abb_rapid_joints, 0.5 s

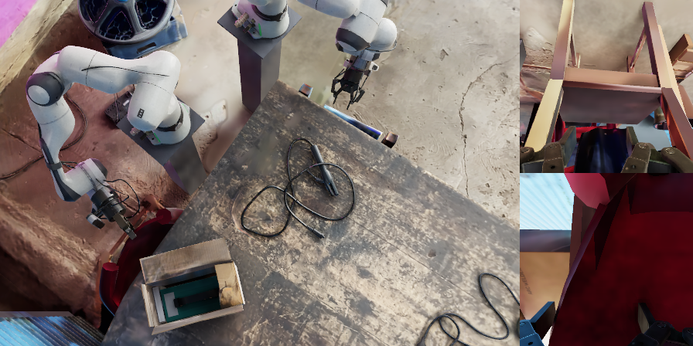R joints 23 -84 -145 -123 39 130 -78, 176 -658 -58, 99 -16 2, 1 -2 -100, 88. L joints 10 82 17 -104 -97 111 4, 372 311 -286, 24 -74 -62, 95 31 0, 57. Camera 671 -555 2015, -15 18 -97, 75 66 0
T_ROB_R: MoveAbsJ [22.5,-83.9,-145.0,-123.1,39.1,129.5,-78.2], vmax, fine, tool0;
T_ROB_R: g_MoveTo 87.8;
T_ROB_L: MoveAbsJ [9.6,81.9,16.6,-104.4,-97.1,110.6,4.4], vmax, fine, tool0;
T_ROB_L: g_MoveTo 57.1;

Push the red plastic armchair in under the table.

T_ROB_R: MoveAbsJ [24.2,-83.4,-147.1,-126.9,38.3,134.1,-80.6], vmax, fine, tool0;
T_ROB_L: g_MoveTo 56.8;
